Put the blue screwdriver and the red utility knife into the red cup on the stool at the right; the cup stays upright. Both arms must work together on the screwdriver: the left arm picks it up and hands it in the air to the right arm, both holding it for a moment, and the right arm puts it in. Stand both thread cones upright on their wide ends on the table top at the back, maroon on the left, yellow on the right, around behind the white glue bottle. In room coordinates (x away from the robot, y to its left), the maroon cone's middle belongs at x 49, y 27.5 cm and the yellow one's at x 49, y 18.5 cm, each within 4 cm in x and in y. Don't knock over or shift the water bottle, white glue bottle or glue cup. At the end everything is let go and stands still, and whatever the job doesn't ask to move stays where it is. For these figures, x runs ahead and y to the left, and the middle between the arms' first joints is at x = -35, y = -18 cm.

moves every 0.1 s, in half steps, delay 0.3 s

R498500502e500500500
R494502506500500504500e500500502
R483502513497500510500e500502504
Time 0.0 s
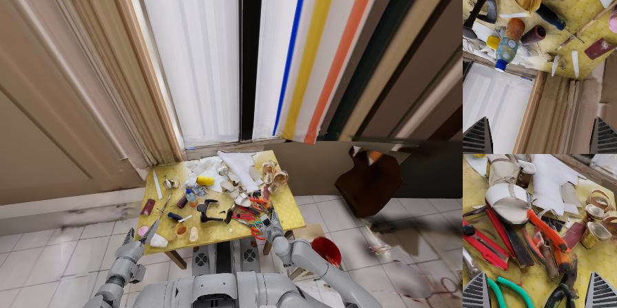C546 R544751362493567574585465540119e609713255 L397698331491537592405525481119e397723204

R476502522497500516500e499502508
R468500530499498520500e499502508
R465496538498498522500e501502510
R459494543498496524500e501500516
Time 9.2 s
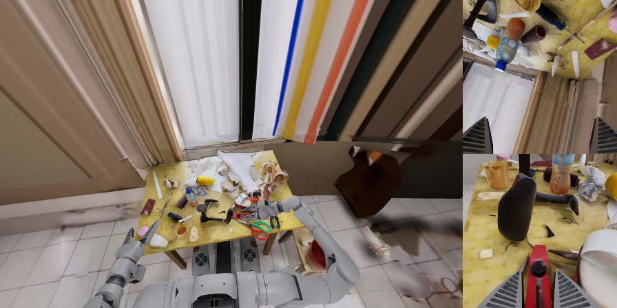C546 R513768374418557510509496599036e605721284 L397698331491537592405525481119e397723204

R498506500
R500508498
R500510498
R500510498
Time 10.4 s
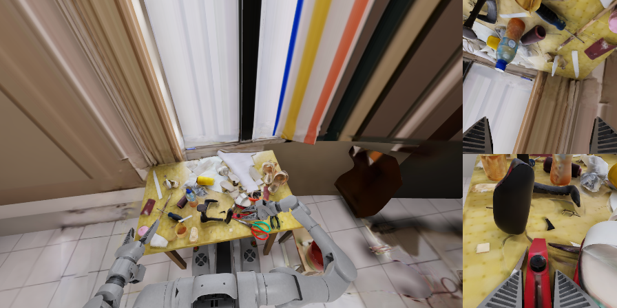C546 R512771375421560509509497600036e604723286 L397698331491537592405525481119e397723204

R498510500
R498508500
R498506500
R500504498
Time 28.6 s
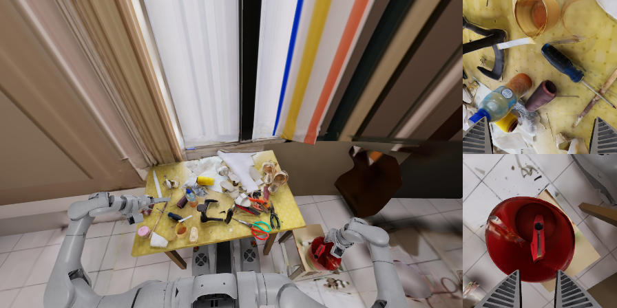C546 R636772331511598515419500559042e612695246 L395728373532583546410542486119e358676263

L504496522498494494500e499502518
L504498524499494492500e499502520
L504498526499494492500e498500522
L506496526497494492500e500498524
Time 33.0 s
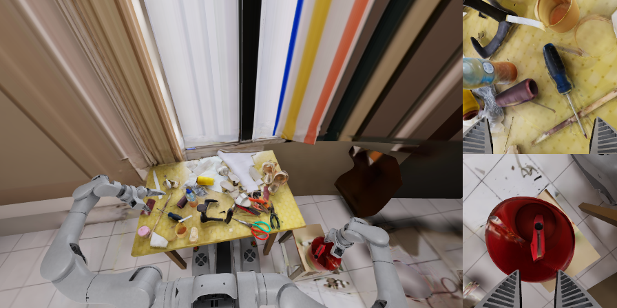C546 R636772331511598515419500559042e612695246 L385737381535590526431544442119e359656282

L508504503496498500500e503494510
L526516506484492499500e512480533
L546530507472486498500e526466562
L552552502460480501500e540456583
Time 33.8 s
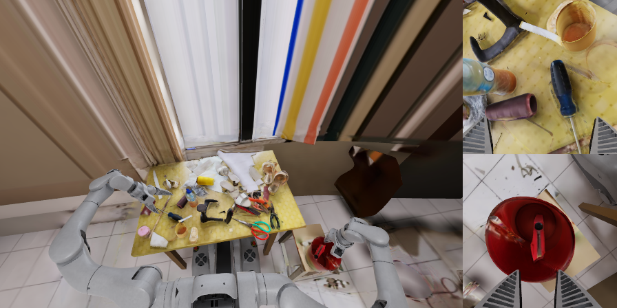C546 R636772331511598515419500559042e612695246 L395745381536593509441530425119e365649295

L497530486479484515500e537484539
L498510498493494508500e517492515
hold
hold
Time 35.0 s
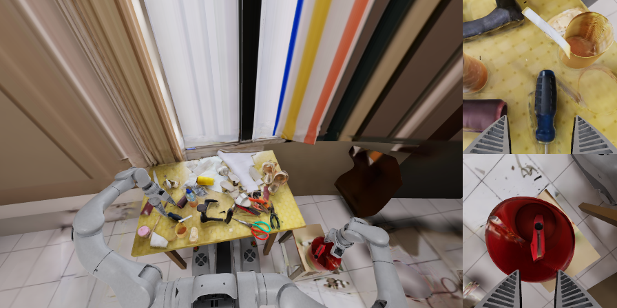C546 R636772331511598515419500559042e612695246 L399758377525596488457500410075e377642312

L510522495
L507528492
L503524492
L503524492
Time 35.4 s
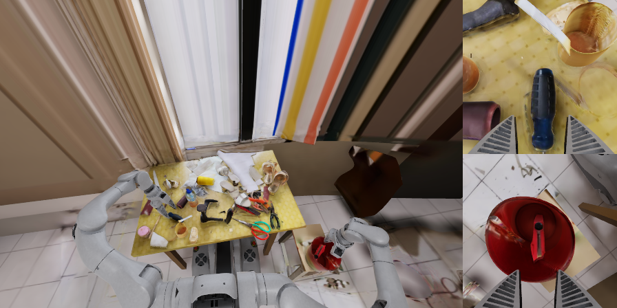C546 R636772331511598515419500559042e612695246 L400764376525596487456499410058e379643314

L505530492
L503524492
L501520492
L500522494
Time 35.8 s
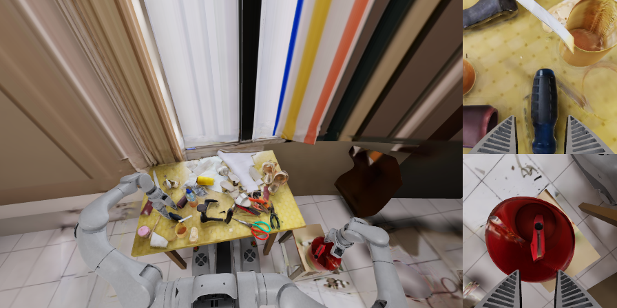C546 R636772331511598515419500559042e612695246 L401769375525596487456500410058e379644315

L500522494
L498520494
L496514494498502500460
L496508494498502500460
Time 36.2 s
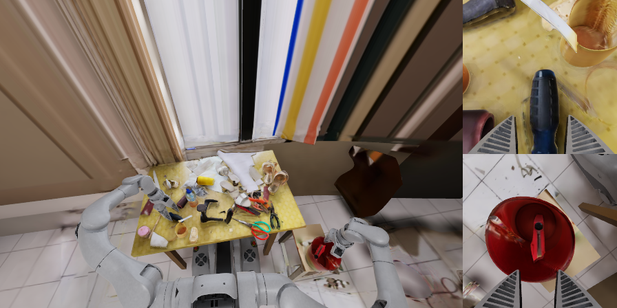C546 R636772331511598515419500559042e612695246 L402772375525596487455500411058e379645316

L500504496500502500479
L502502494500502500485
L500502494500502500485
L496502496500502500485
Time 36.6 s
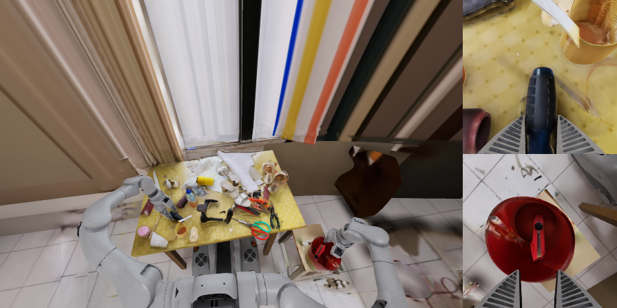C546 R636772331511598515419500559042e612695246 L402774375525596487456499410034e379646316

L496490496
L498478498
L502468500
L506466500
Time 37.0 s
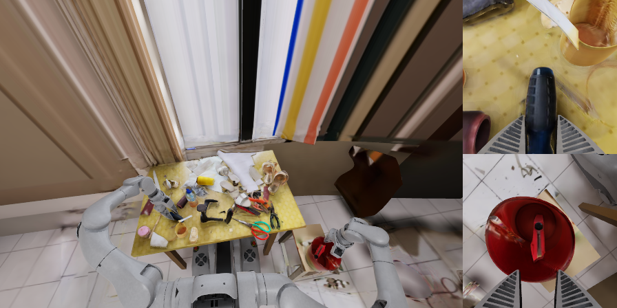C546 R636772331511598515419500559042e612695246 L402774374525596487455500411034e379646316

L506466500
L504466498
L504476498
L504476500
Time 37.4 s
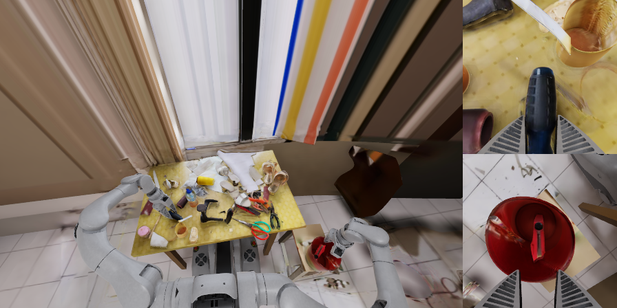C546 R636772331511598515419500559042e612695246 L401769374525596487455499411034e379644315

L502472500
L502468500
L502468502
L502468502
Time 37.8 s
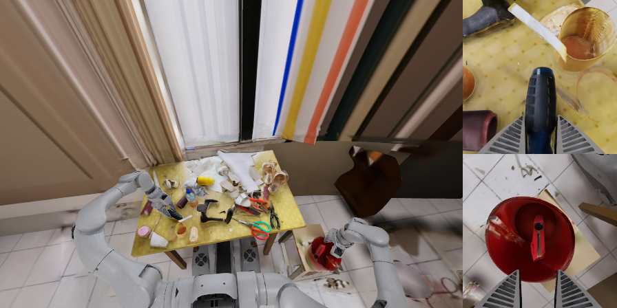C546 R636772331511598515419500559042e612695246 L402764374525596487454499411034e379642313

L502466502
L502474502
L504476502
L504472502e510482497
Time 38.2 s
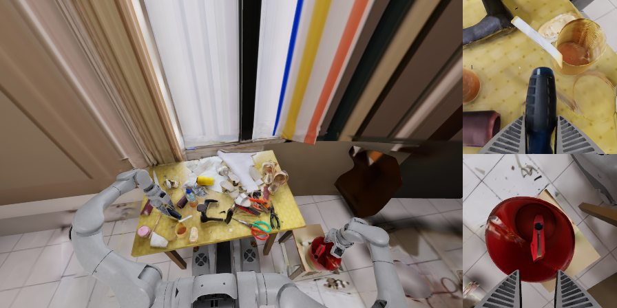C546 R636772331511598515419500559042e612695246 L402758373525596486454499411034e379639311

L502468502e512480497
L502464502
L506464500
L506466500
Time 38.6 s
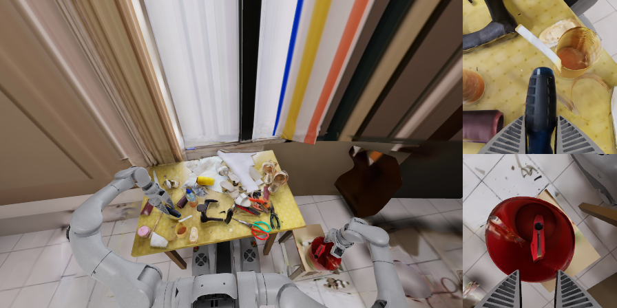C546 R636772331511598515419500559042e612695246 L401754374525596486455499411034e380637310

L504474502
L504474502
L504470500
L506464500
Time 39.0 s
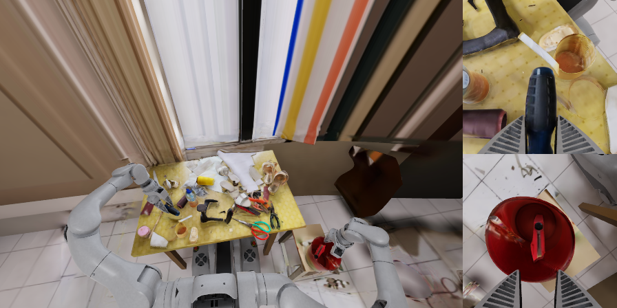C546 R636772331511598515419500559042e612695246 L401748374525596486455499411034e380634309

L504464500
L504466502e518478499
L504466502
L504472502
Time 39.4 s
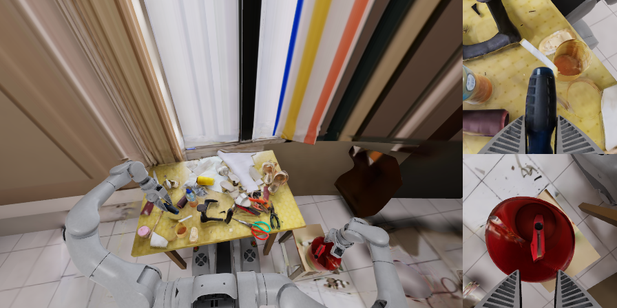C546 R636772331511598515419500559042e612695246 L401743374525596486455499411034e381632308

L504484500
L504492500
L504496498
L504498498
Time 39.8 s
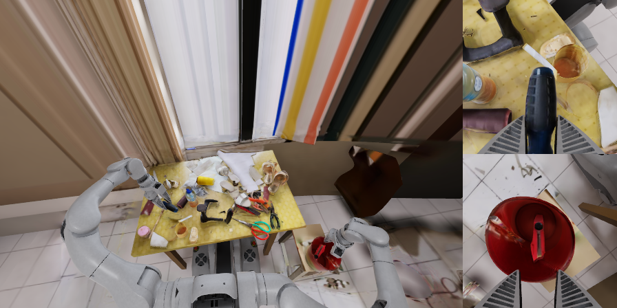C546 R636772331511598515419500559042e612695246 L401738374525596487456499410034e384629308

L506496498
L506496498
L504498498
hold
hold
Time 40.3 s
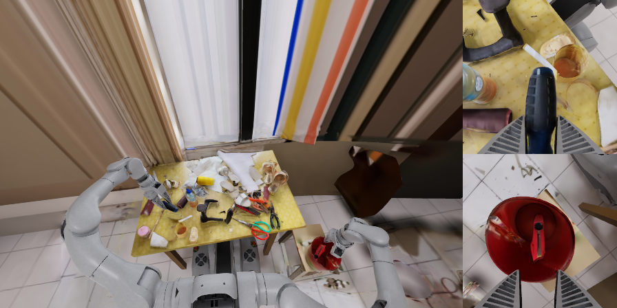C546 R636772331511598515419500559042e612695246 L401737374525596487455499411034e385629308

hold
L512498503500498498490e500498498
L547490511503490488490e495498492
L589476524506480476490e485496479
L620460532508472466490e476498468
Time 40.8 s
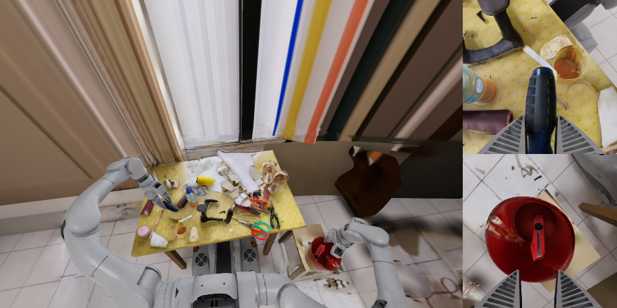C546 R636772331511598515419500559042e612695246 L402737374526596487455500411034e384629307

L640442534507466458490e471500460
L650426530503462456490e467502454
L645416520499462458490e465504450
L634416503493464459490e466508448
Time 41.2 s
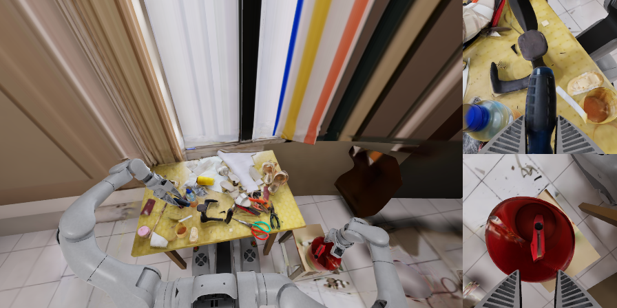C546 R636772331511598515419500559042e612695246 L420732377542591494465510407034e382628304

L619420488489466463490e466512448
L602434471486470471490e468514448
L583450456485476481490e469516450
L566466448485482487490e475516456
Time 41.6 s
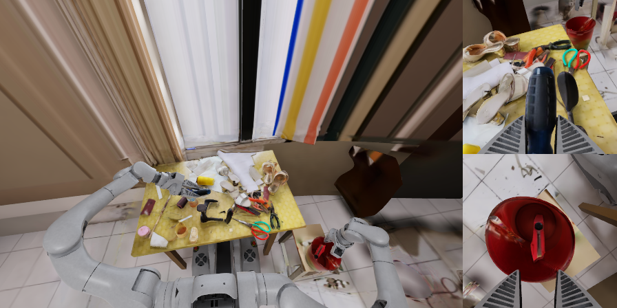C546 R636772331511598515419500559042e612695246 L455713381571570509497515401034e375629293

L548482447485486491490e480516465
L531492456488490497490e484514473
L514498473492494499490e491508483
L501506490e496504494
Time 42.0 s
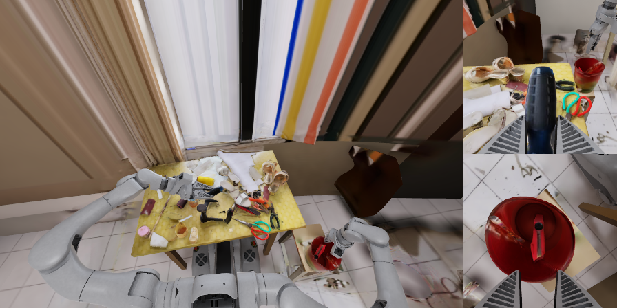C546 R636772331511598515419500559042e612695246 L473702371579560513514504401034e369632284

L494506502
L494506502
L494506502
L494506502
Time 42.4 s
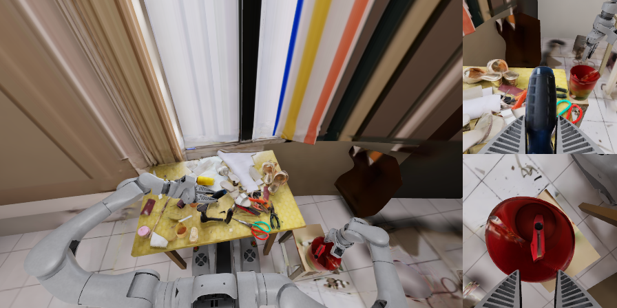C546 R636772331511598515419500559042e612695246 L477700366580559513517499401034e368633281

L494508502
L496504502
L498504502
hold
hold
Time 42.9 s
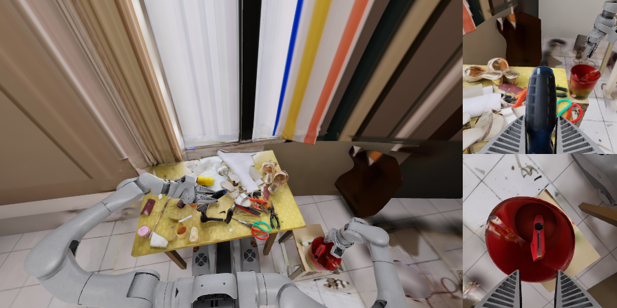C546 R636772331511598515419500559042e612695246 L476701366579559513517499402034e367633281

hold
R478494523506498502500e500502502
R420478579519490511500e501506512
R337446647536480525500e502512524
R256402690550470537500e503516538
R338430617532480524500e502510526
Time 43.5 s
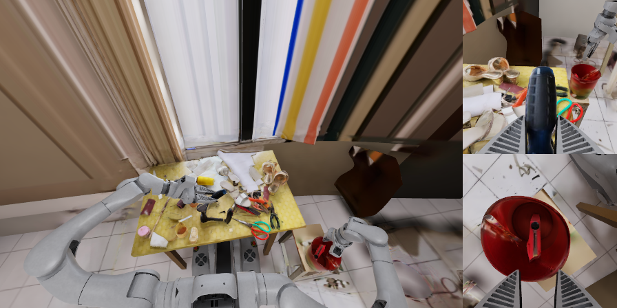C546 R632771334508598518418496557042e612695247 L476701367579559514518499402034e367633281

R306400607536476527500e502510526
R201334622553462544500e501512540
R288378574536472531500e502510530
R291366534534470528500e502506532
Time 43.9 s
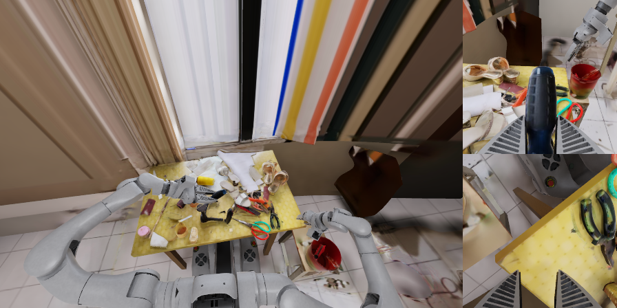C546 R594756363484589543414466538042e613698253 L476701367579559513518499402034e367633281

R211310508545458541500e501506540
R302368492530470528500e500504530
R332382462526472524500e500502526
R298356434530464530500e500500532
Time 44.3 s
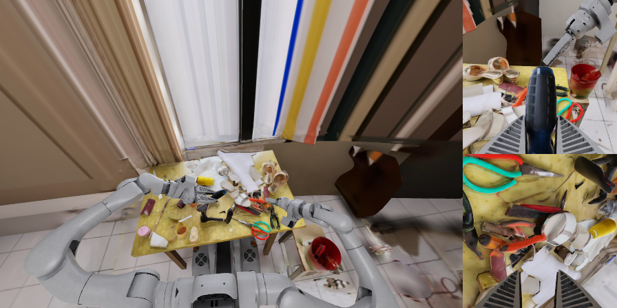C546 R542725377451564559422438502042e613699259 L476701367579559513518499402034e367633281

R317370417526464528500e500498532
R396424443517478517500e501498518
R460470475508492507500e500500506
R492494497
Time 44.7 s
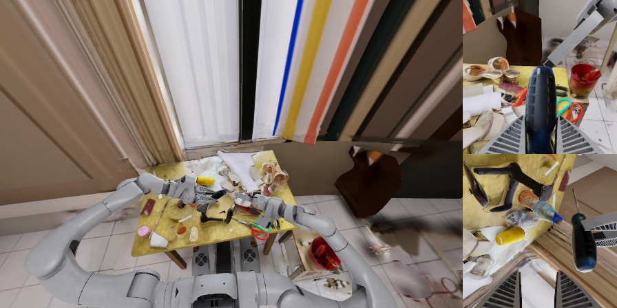C546 R502697367426539554440426471042e613699265 L476701367579559513518499402034e367633281

hold
hold
hold
hold
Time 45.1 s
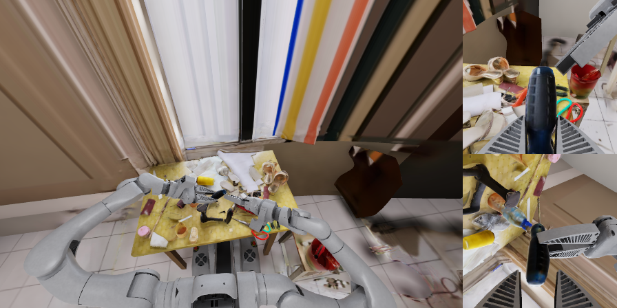C546 R492691361420532551446425463042e613699267 L476701367579559513518499402034e367633281

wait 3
R491504507500500500514
R481508513500500500514
R481504509500500500507
R481506507
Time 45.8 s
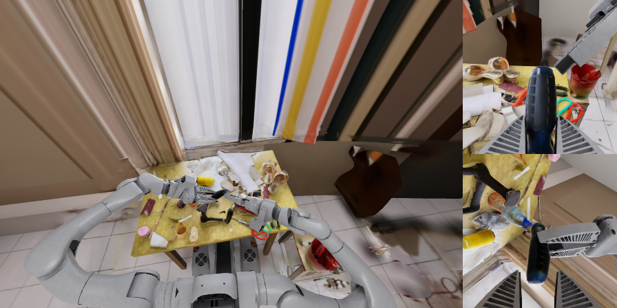C546 R492691362421532551446425463045e613699267 L476701367579559513518499402034e367633281

R477510512
R481506509 Le508488497
R481506507 Le508486497
R479508511 L508484501
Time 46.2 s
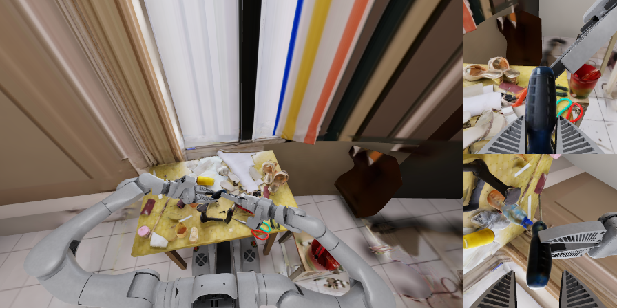C546 R489692365421532552445425463055e613698270 L476701367579559513518499402034e368633281

R481506509 L504492500
R481506509 L502496500
R479508513
R485506507
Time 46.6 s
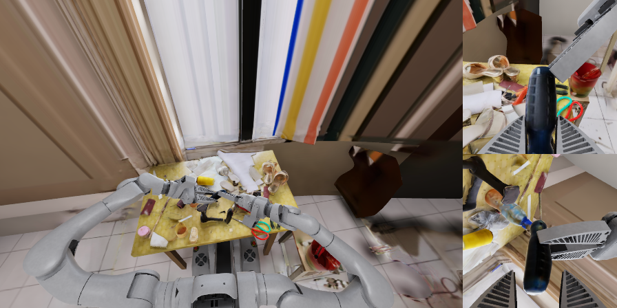C546 R485693367421532552445425463055e613696274 L476702367579560513518499402034e368632281

R488504505
R487506507
R490504505498500502462
R496500502498500502462
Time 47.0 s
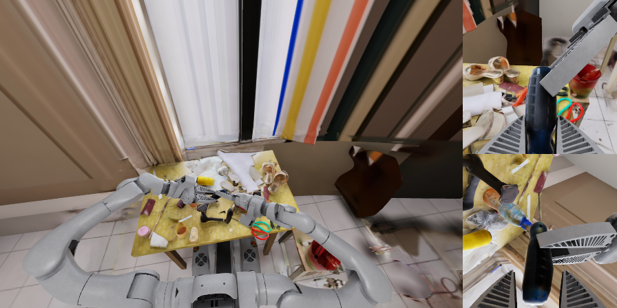C546 R482695369421532552445425463055e613694277 L476701367579560514518499402034e368632281

R498500500500500500482
R498500498500498500482
R498500498500498500483
hold
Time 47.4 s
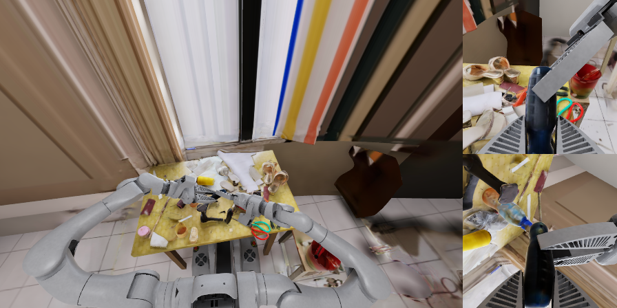C546 R481695370421533552445425464035e613693278 L476701367579560514518499402034e368632281

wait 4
L502500498500500500527
L502500498500500500527
L500500500502500500519
hold
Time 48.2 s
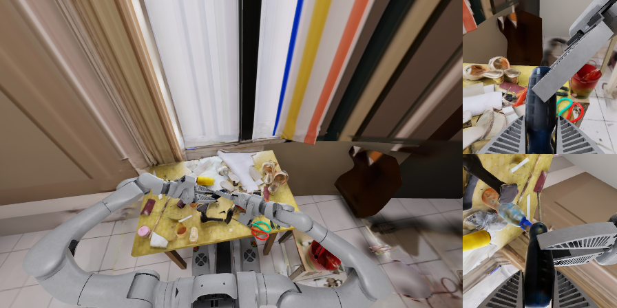C546 R481695370421533551445425463035e613693278 L476701367579560514518499402037e368632281

L498500504e504492500
L498502504e506492500
L500496504
L492494501500500500523
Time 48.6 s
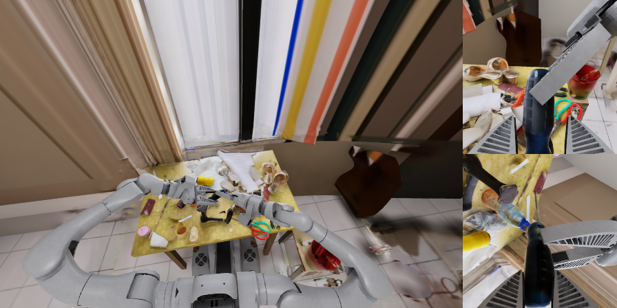C546 R481695370420533551445425463034e612693278 L476701366579559513517499402059e368632280

L486490499498500500523
L482492495498500502512
L480496495
L480498497
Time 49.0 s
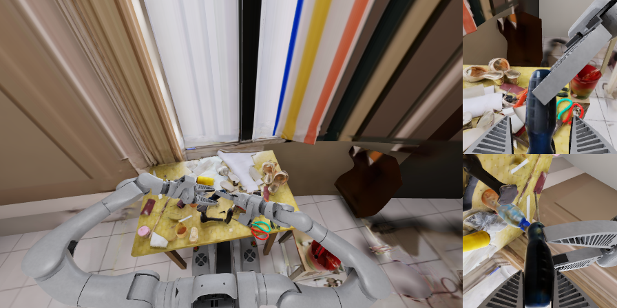C546 R481695370420533551445425463034e612693278 L476700367580559514517500402074e369631280

L482500497
Re500512504 L484502497
Re500512504 L484502497
R500486500 L484502497
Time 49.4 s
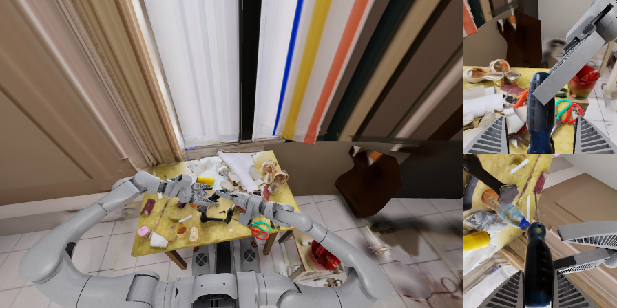C546 R481695370420533551445425463034e612693279 L473697366580559514517500401080e368631278

L486502497
R500504498 L486504497
L486506495
L488504495
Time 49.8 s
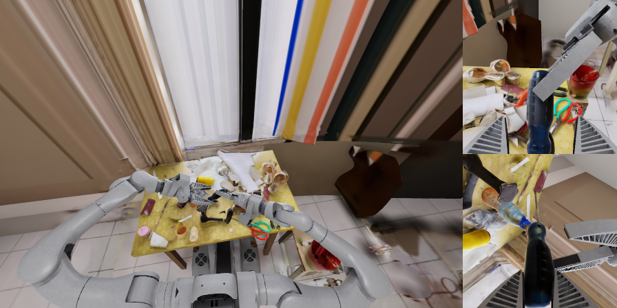C546 R481695370421532552445425463034e612694279 L472696366580559514517500401080e368632277

L488504497
L488506497
L488506497
L490506497
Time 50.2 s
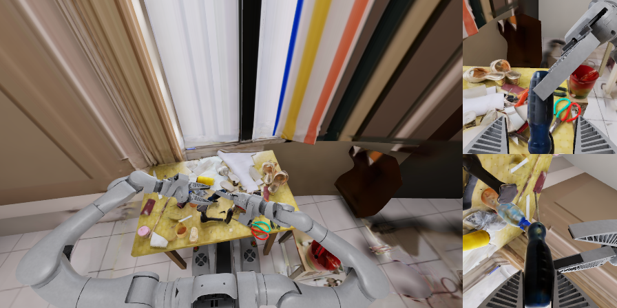C546 R481695370420532551445425463034e612694279 L470695366580559514517500401080e367632276

L490506497
L488506497
L488506497
L490506497
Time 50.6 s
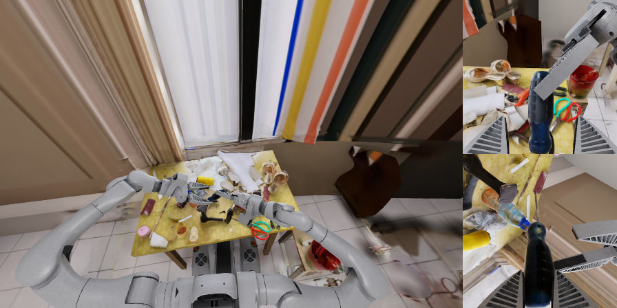C546 R481695370421533551445425463034e612695279 L469695366580559514517500401080e367632275

Re500512504 L490506497
Re498512506 L488506497
R498484502 L488506497
L490508497
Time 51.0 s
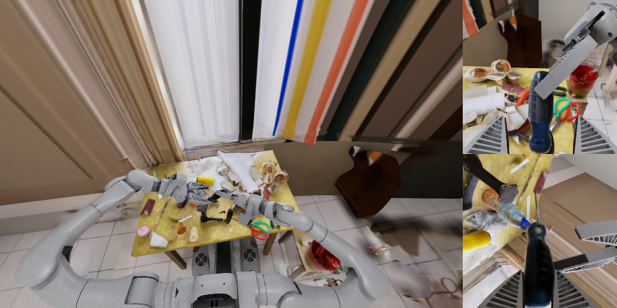C546 R481696370421533551445425464034e612695279 L469694365580559514517500401080e367633275

L492508497
L494508498
L494508498
L494508496
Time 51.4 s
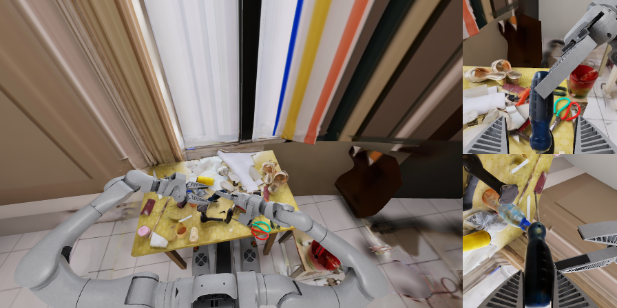C546 R481695370421533551445425463034e612696280 L468694365580559514517500401080e367633275

L496506498
L498504498
L498504498
hold
